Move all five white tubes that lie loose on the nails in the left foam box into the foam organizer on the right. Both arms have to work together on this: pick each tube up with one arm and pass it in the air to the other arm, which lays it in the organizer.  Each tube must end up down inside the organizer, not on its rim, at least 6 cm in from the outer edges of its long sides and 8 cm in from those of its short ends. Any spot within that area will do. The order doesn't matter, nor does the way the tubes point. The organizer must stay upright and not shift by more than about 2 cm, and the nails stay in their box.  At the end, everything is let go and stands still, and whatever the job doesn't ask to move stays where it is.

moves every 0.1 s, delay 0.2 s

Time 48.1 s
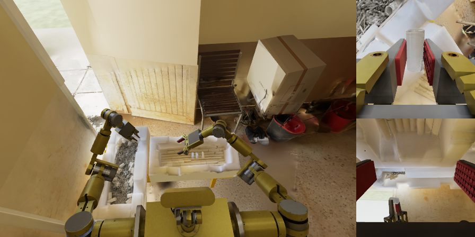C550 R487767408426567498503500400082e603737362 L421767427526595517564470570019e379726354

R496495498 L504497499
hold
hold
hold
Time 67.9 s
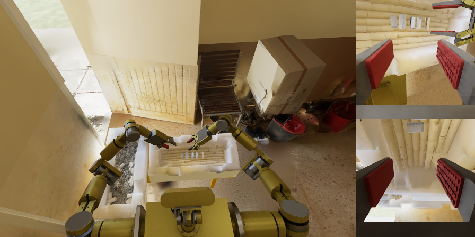C550 R509777418439579497505501400050e610729365 L481756405555582512583444504051e384726356

hold
hold
hold
hold
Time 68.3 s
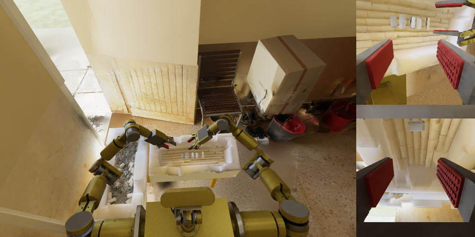C550 R509776418439579498505501400050e610729365 L481756405555582512583444504051e384726356

hold
hold
hold
hold
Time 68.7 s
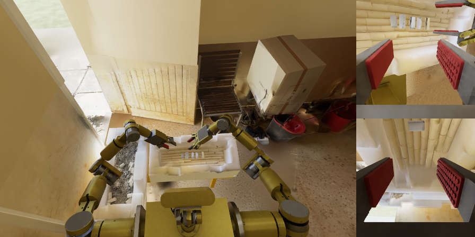C550 R509776418439579498505501400050e610729365 L481756405555582512583444504051e384726356

hold
hold
hold
hold
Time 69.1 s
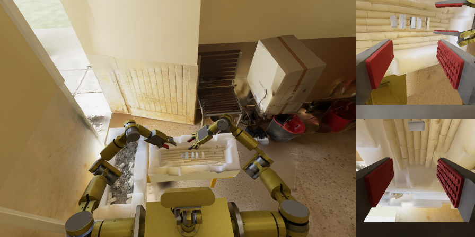C550 R509776418439579498505501400050e610729365 L481756405555582512583444504051e384726356

done
